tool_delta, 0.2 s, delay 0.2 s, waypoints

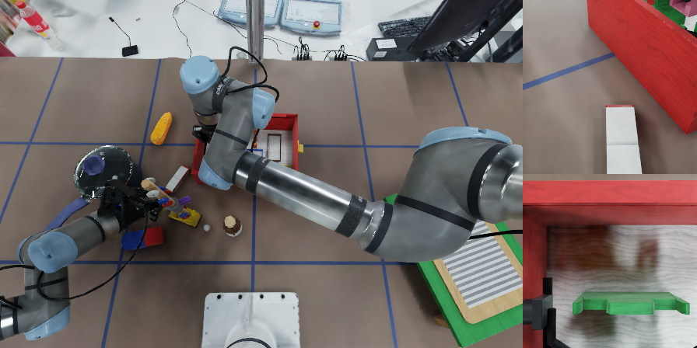R -118 693 366, 0 100 2, 100 0 -5, 41. L -308 738 216, 36 71 61, 86 0 -51, 41. Camera 788, 1 93 36, 100 -1 0

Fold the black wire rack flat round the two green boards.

R500502522500500500461 L500499500499500500501
